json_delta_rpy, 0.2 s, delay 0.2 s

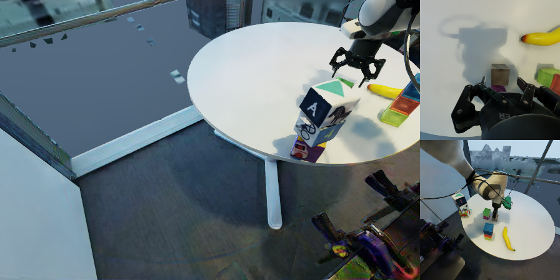R 575 -302 68, 0 0 -100, -96 -28 0, 88. Camera 275 413 539, 56 -27 -78, -50 -86 -6

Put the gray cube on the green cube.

{"arm": {"position": {"x": -0.9, "y": 0.8, "z": -8.5}}}
